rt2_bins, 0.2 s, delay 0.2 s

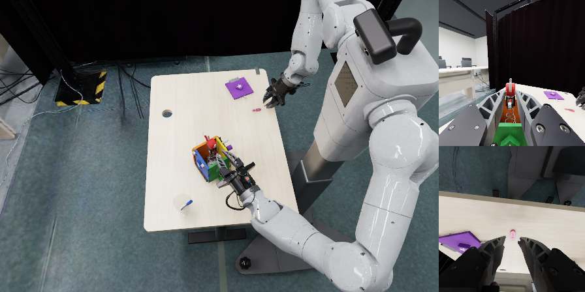R 149 -337 45, 49 4 -87, -10 100 -1, 30. L 384 5 208, 46 -89 4, -89 -46 0, 17. Camera 428 470 1071, -4 -50 -86, -100 9 0

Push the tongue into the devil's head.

0 130 129 124 128 128 128 157 128 128 128 128 128 128 197
